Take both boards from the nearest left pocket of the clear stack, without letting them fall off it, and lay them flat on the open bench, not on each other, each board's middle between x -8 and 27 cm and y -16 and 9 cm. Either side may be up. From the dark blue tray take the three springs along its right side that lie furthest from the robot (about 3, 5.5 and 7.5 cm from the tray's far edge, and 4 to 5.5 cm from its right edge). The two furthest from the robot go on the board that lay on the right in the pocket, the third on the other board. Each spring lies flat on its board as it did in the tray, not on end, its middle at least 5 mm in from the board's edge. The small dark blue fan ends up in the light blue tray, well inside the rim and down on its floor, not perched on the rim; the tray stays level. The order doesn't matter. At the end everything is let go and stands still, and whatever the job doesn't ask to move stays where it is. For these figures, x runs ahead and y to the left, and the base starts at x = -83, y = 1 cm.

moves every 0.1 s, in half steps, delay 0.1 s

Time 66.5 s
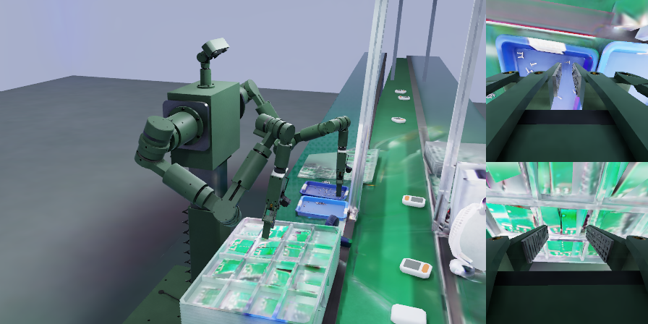C520 R522684575485599504472500404064e489651550 L616722736500600501480500402019e560666773 E500551

L506516498
L502514499
L500514500
L500508500
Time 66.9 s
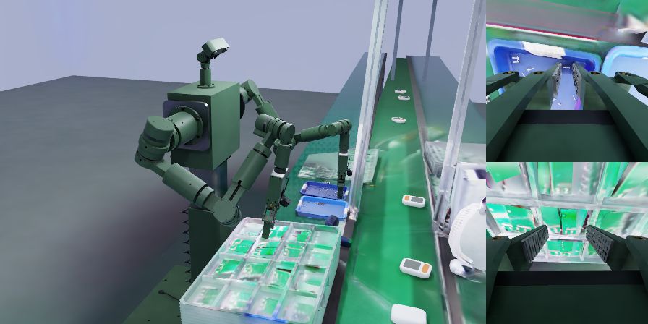C520 R522684575485599504472500404064e489651550 L617725735500600500480500402019e560666773 E500551

hold
hold
hold
L500500500500498500489
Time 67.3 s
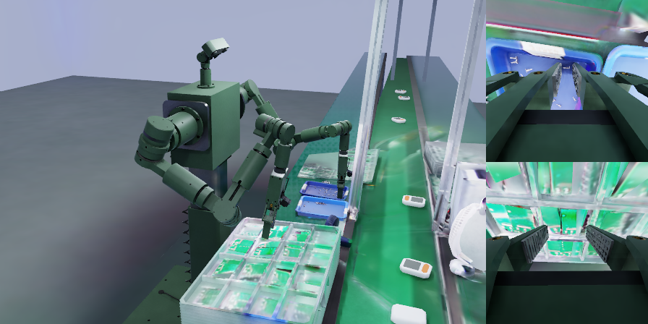C520 R522684575485599504472500404064e489651550 L617725735500600501480501402019e560666773 E500551

L500500500500498500489
L500500500500500500493
hold
hold
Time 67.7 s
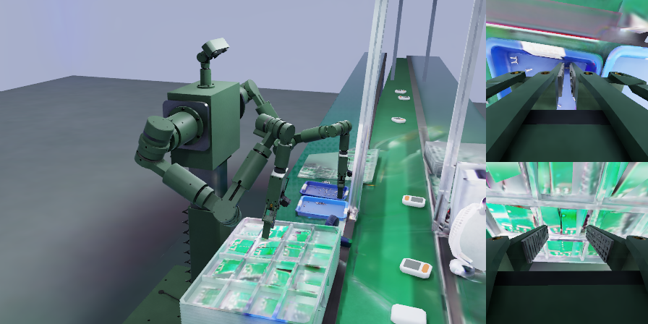C520 R522684575485599504472500404064e489651550 L617725735500600501481501402009e560666773 E500551

hold
L498492501
L498484501
L502474499
L502466499
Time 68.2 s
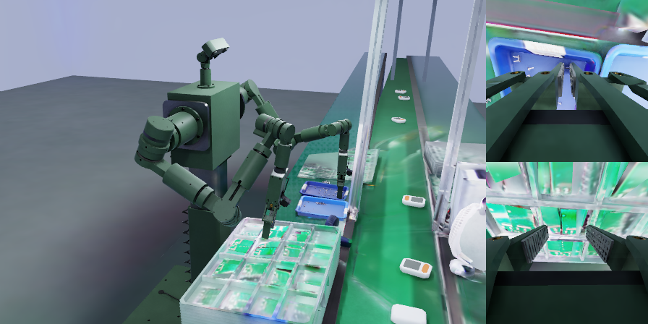C520 R522684575485599504472500404064e489651550 L617722736500600501480501402009e560665773 E500551

L502468499
L500472500
L500484500
L502496499
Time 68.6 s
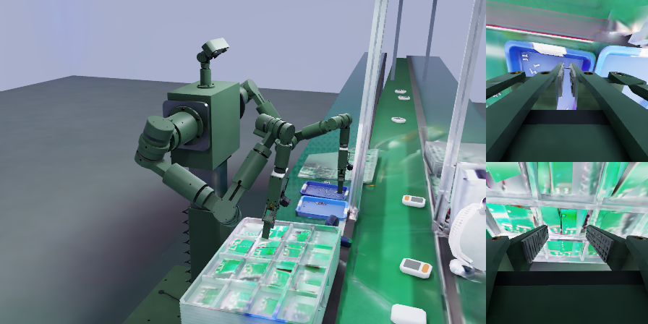C520 R522684575485599504472500404064e489651550 L617717736500600501480501402009e562663772 E500551

hold
hold
L491494488
L482488479
L470484464
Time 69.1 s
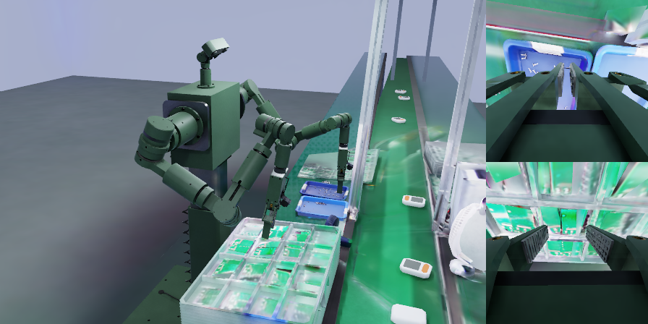C520 R522684575485599504472500404064e489651550 L615716733500600501480501402009e561664770 E500551

L460482453
L448486438497508499500
L437492427497514499500
L434496424500516500500
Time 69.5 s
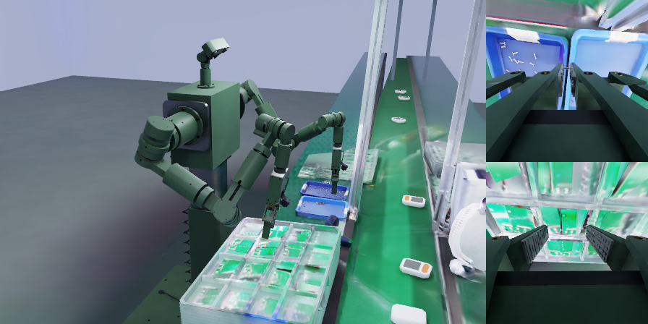C520 R522684575485599504472500404064e489651550 L604713721500600500475500403009e558666762 E500551

L433498422500518500500
L432500423500518500500
L432500423500518500500
L431498421500518500500
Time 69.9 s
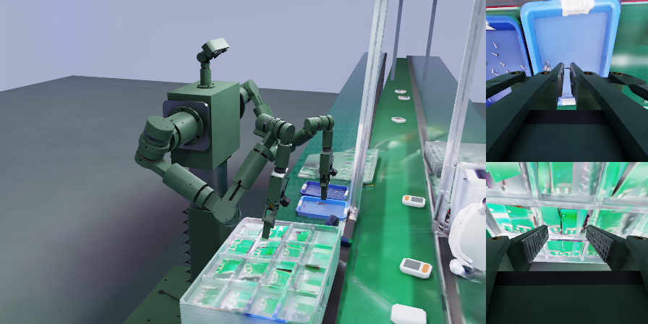C520 R522684575485599504472500404064e489651550 L589713703501600500462500407009e552668752 E500551

L431500421500518500500
L433500420500518500500
L433498420501520502500
L433498422501518502500
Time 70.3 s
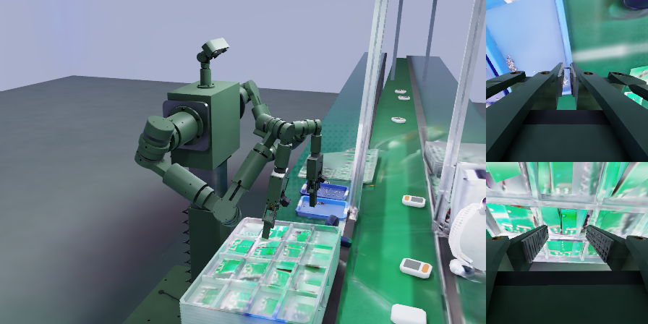C520 R522684575485599504472500404064e489651550 L572713684500600500448500415009e546666740 E500551

L431498421500518500500
L432498423498518501500
L432500423498518501500
L434500424500518500500
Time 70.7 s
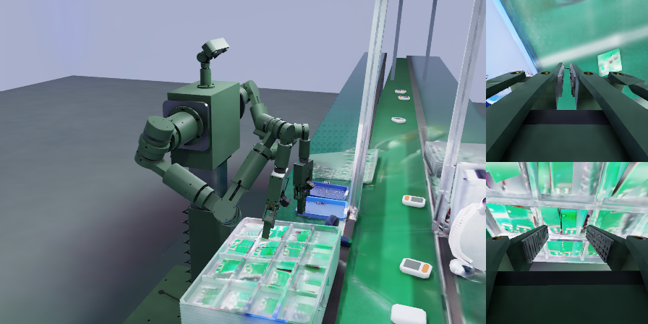C520 R522684575485599504472500404064e489651550 L559713669500600500438500422009e541663731 E500551

L435498428500518500500
L449502442500516500500
L460508455500514500500
L471520468500508500500
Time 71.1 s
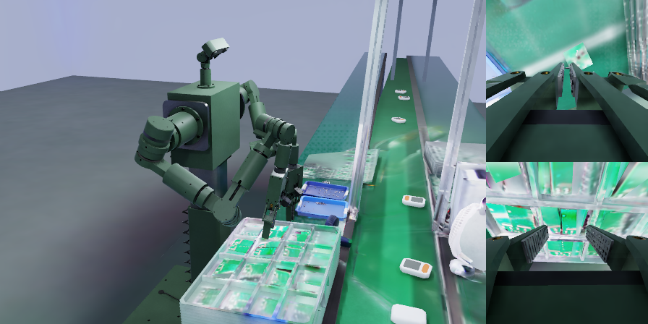C520 R522684575485599504472500404064e489651550 L547715655500600500428499430009e536659723 E500551

L482530479
L493538492
L498544501
L501536502
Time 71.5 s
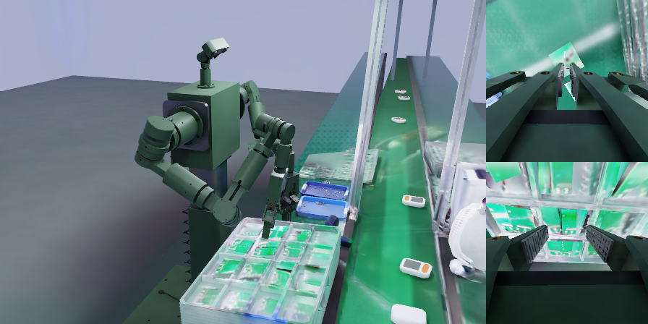C520 R522684575485599504472500404064e489651550 L546722653500600499428499430009e534659722 E500551

L501524502
L500512500500500500510
L500502500502500499510
L500500500501500497508
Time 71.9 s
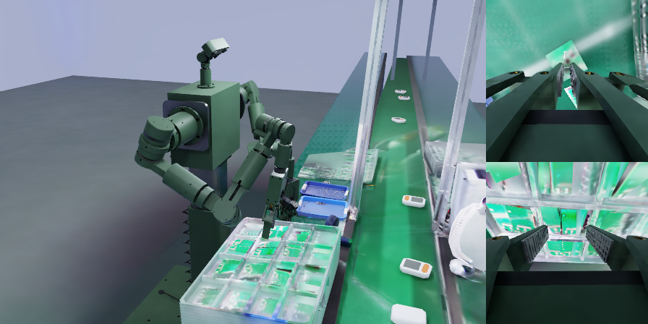C520 R522684575485599504472500404064e489651550 L546725653500600500428500430016e534661723 E500551

hold
hold
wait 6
L500486500
L500472500
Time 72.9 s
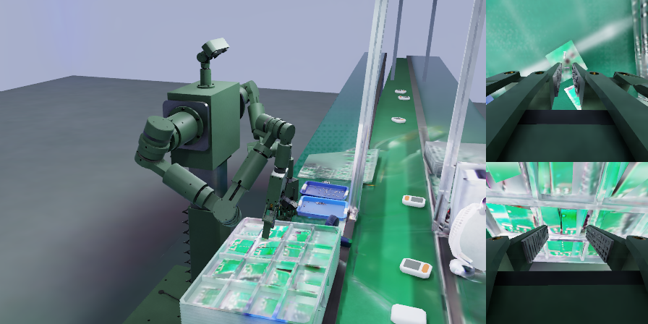C520 R522684575485599504472500404064e489651550 L546724653501600500428501430017e534660722 E500551

L499452498
L499436498
L512430498
L522428496
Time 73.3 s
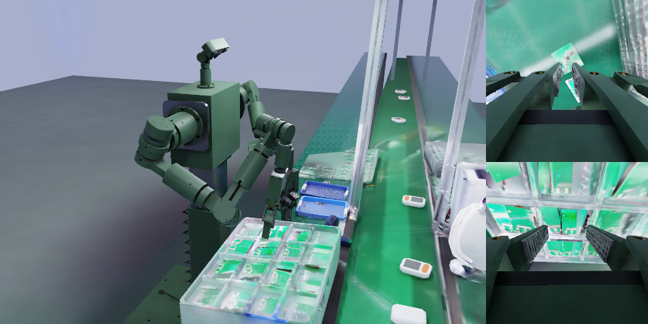C520 R522684575485599504472500404064e489651550 L546712653501600500428501430017e536656721 E500551

L530448495494518500508
L537468497489538500508
L544480499487544498513
L549484499487546498509
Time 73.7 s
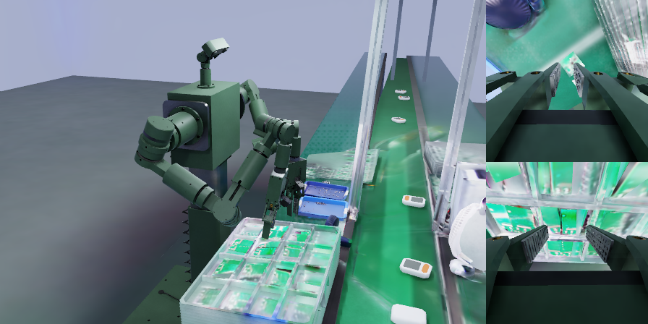C520 R522684575485599504472500404064e489651550 L555703653500600492412496453027e544652723 E500551

L555490499489546498513e556488537
L559492498487546498510e556484537
L562492501487546498514
L562494501487546498510
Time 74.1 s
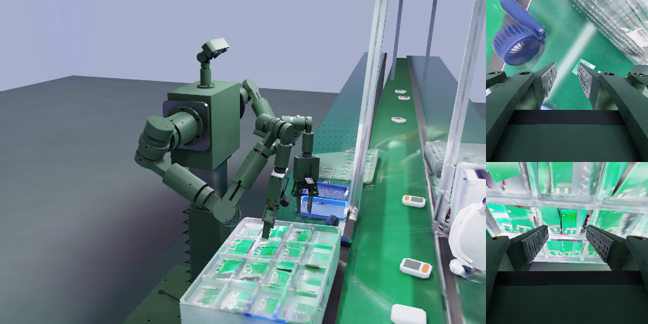C520 R522684575485599504472500404064e489651550 L566702652496599484401494484039e553650730 E500551

L562494501489546498513
L561492499489546498509
L559492500487544498513
L559492500487544500510
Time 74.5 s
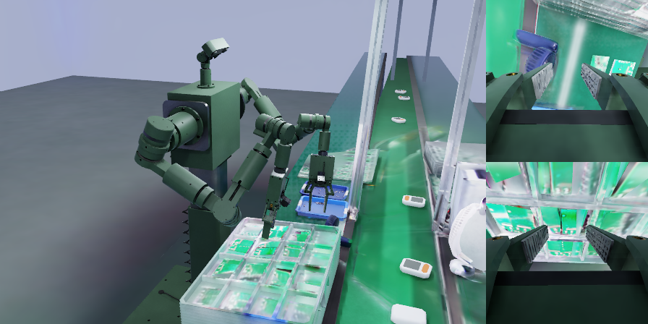C520 R522684575485599504472500404064e489651550 L579701652490597476402495521052e561644735 E500551

L559492500489546498514
L559490500487546498510
L549492499489538500511
L540494500493528498507
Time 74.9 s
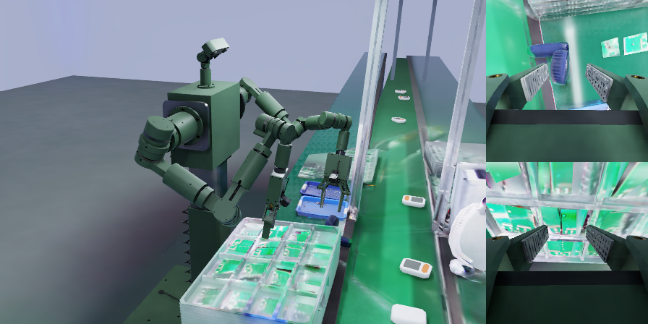C520 R522684575485599504472500404064e489651550 L592700652481594472416499555066e566635736 E500551

L521496499496514499505
L504496499
hold
hold
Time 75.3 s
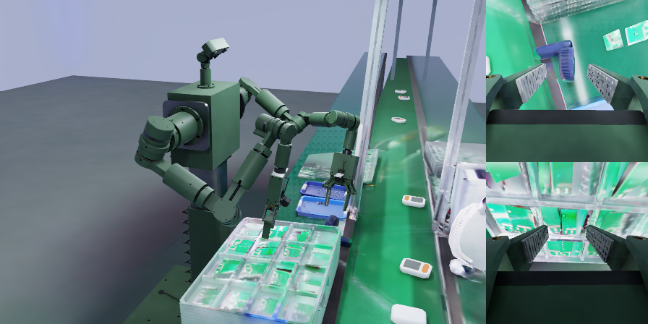C520 R522684575485599504472500404064e489651550 L593699651480594472418500557068e567631735 E500551

hold
L497510497
L494520494500498500500
L490534491500496500500
L487546488500494500500
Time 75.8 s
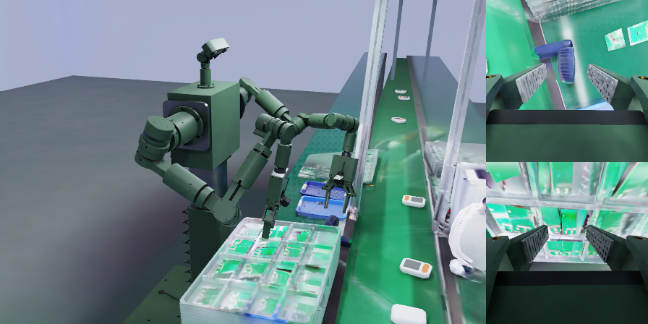C520 R522684575485599504472500404064e489651550 L592704650481594471417500556068e566633735 E500551

L486550486
L488550485
L489542487
L490532491
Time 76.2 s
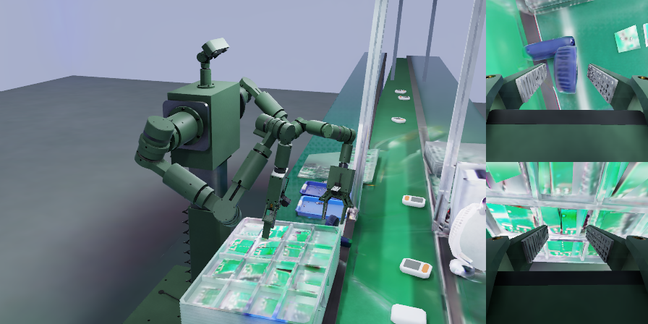C520 R522684575485599504472500404064e489651550 L590714647481594471416500555068e564637734 E500551

L496516495500500500462
L499502498502500499462
L500500500500500500471
L500498500500500500489
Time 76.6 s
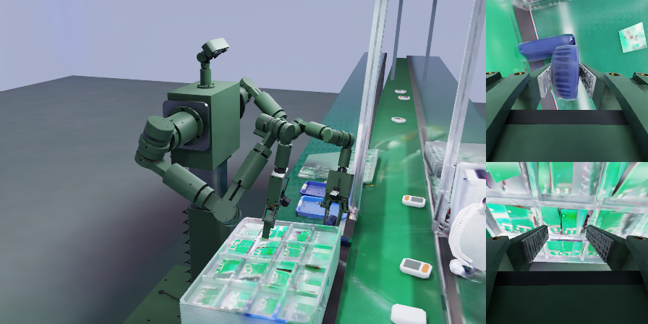C520 R522684575485599504472500404064e489651550 L589716646481594471416500554038e563637733 E500551

L500500500500500500493
L499500498500500500493
L500500500500500500493
L500490500
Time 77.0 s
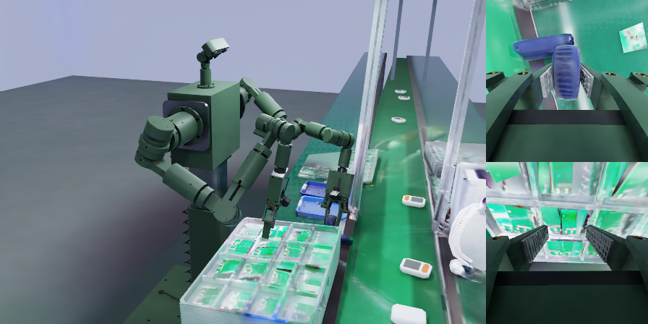C520 R522684575485599504472500404064e489651550 L589716646481594471416500554038e563637733 E500551

L500480500
L500468500
L500460500
L502464499
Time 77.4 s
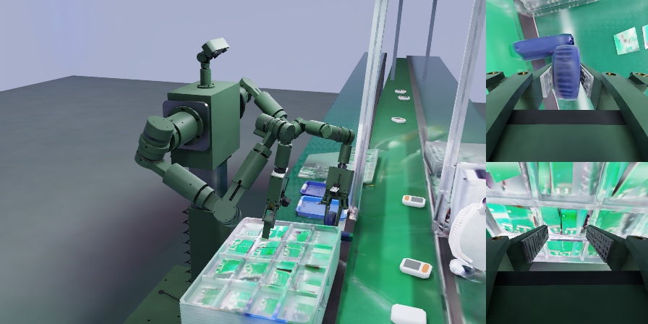C520 R522684575485599504472500404064e489651550 L589710647481594471416500555038e564636733 E500551

L502470499
L501484497
L501496497e493502492
hold
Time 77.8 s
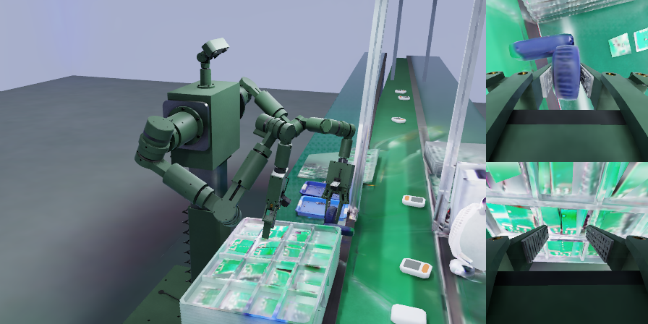C520 R522684575485599504472500404064e489651550 L590707647482594471416500554038e564635733 E500551

hold
hold
hold
hold
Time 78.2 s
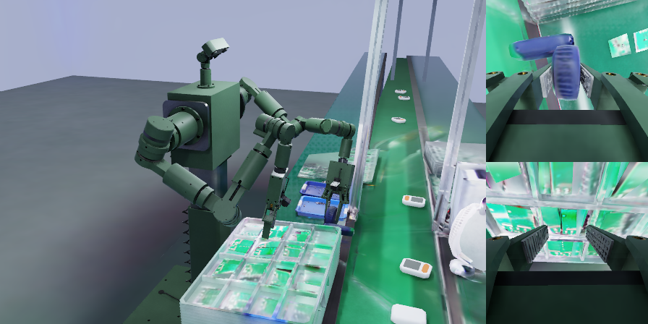C520 R522684575485599504472500404064e489651550 L589707647481594471416500554038e564636733 E500551

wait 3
L500496511
L499494522
L498492537
L498490548
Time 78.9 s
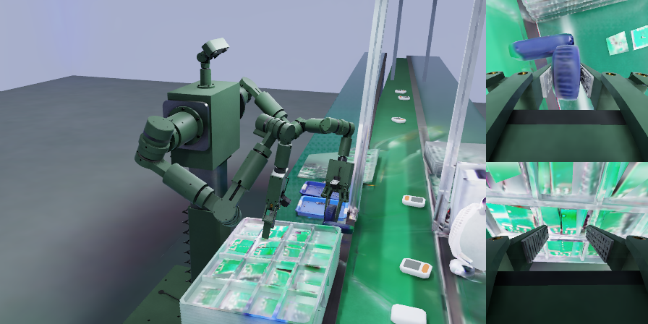C520 R522684575485599504472500404064e489651550 L589705651481594471416500555038e565639737 E500551

L497494563501496502490
L496496576501494504490
L496500589503490503490
L496500599504488505490
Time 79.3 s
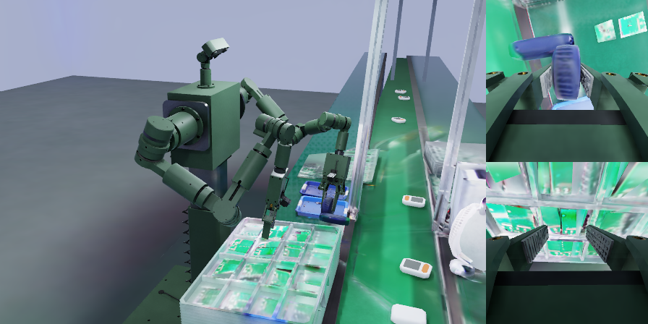C520 R522684575485599504472500404064e489651550 L588703667481594472414498551038e566649749 E500551

L496502601502490506490
L497502601502490506490
L496502599504488505490
L496502595504488505490
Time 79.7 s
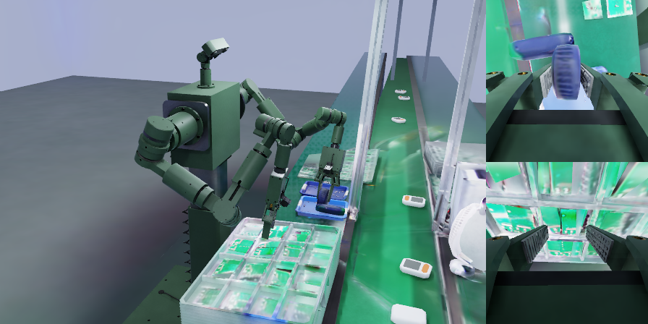C520 R522684575485599504472500404064e489651550 L587704689479594472411493544038e566657764 E500551

L496502582501492504490
L496502570501492504490
L496506555501492504490
L500510540501494502490
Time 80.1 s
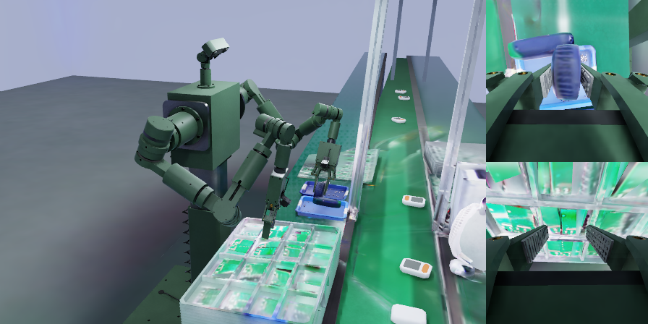C520 R522684575485599504472500404064e489651550 L586704705478593472408490539038e563662775 E500551

L499518526e486516514
L499526515e486516507
L498536507
L499540503
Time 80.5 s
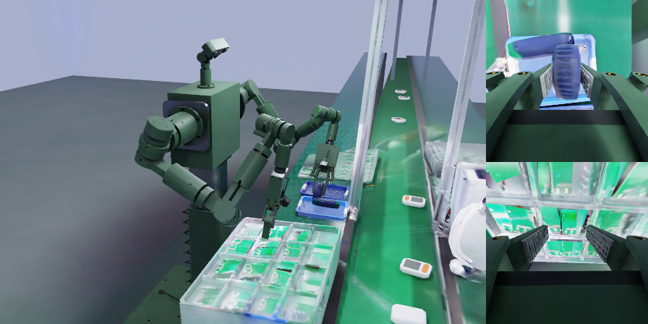C520 R522684575485599504472500404064e489651550 L586710709478593472408490538038e560666779 E500551

L498534501
L498526501
L499512503501500502529
L501502502501500502529
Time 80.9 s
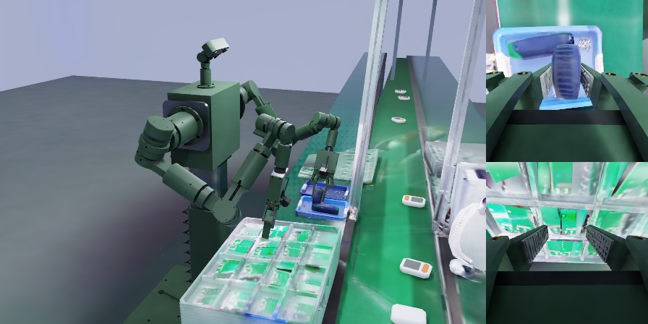C520 R522684575485599504472500404064e489651550 L586715709478593472408489538041e559668780 E500551

L502498499500500500524
L500498500500500500507
hold
hold
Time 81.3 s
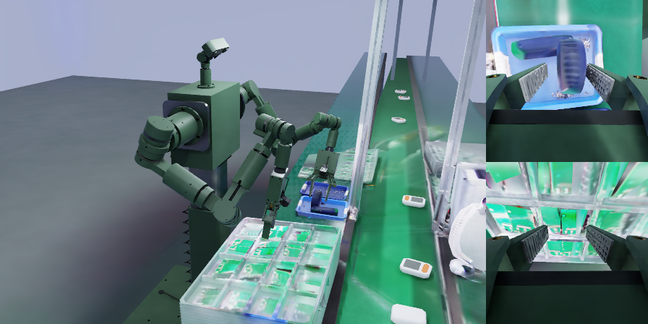C520 R522684575485599504472500404064e489651550 L586715709478593472408489538065e559667780 E500551

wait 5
L503490503
L504480505
L508466510
L511454513
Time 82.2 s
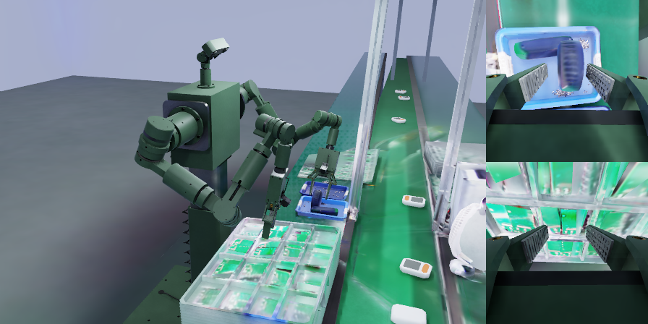C520 R522684575485599504472500404064e489651550 L587711710477593472408489538065e561665780 E500551

L514446514
L516442515
L513452512
L510464509
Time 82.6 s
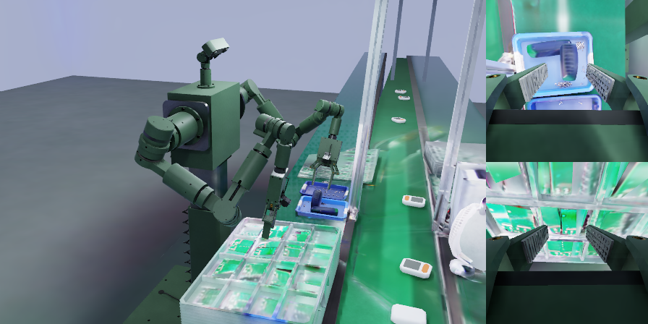C520 R522684575485599504472500404064e489651550 L589700713477593472408489538065e564661780 E500551

L506482504
L503496501
hold
hold
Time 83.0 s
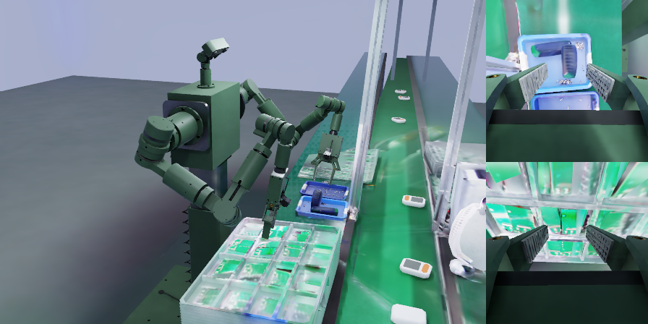C520 R522684575485599504472500404064e489651550 L590698714478593472408489538065e566659779 E500551

hold
hold
hold
hold
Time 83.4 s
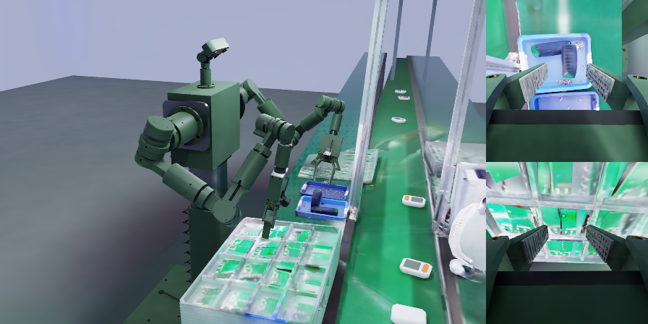C520 R522684575485599504472500404064e489651550 L590698714478593472408489538065e566659779 E500551

hold
hold
hold
hold
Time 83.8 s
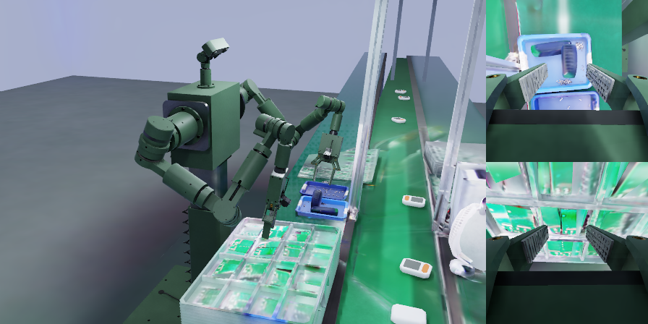C520 R522684575485599504472500404064e489651550 L590698714478593472408489538065e566659779 E500551

hold
hold
hold
hold
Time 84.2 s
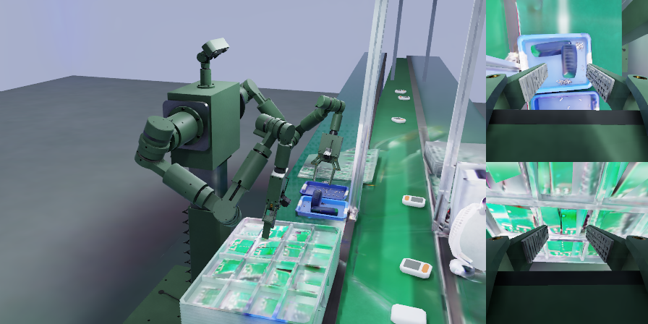C520 R522684575485599504472500404064e489651550 L590698714478593472408489538065e566659779 E500551

done
